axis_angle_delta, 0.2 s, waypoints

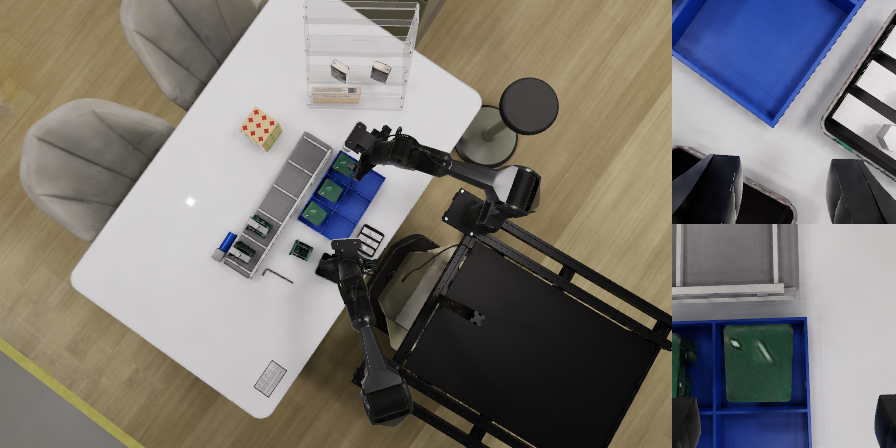R 409 -211 177, 45 4 -89, 3 -100 -3, 69. L 281 41 82, 23 -27 -94, -82 -57 -4, 32. Camera 326 31 1187, 3 -4 -100, -83 -56 0

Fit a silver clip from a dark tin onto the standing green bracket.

right position: 1.0 -1.0 -0.4; rotation: -0.84 -0.49 0.23 4.1; gripper: 7.0
left position: -1.8 -1.3 -0.2; rotation: 0.14 0.16 -0.98 12.8; gripper: 3.2
